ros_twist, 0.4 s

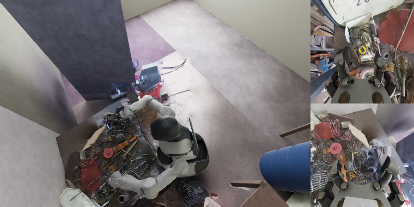R 562 -250 318, 80 10 -59, 12 -99 0, 121. L 649 331 148, 57 31 -76, 48 -88 0, 71. Camera 208 313 1713, -7 -45 -89, -99 14 0

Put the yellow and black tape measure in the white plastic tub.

finished: true
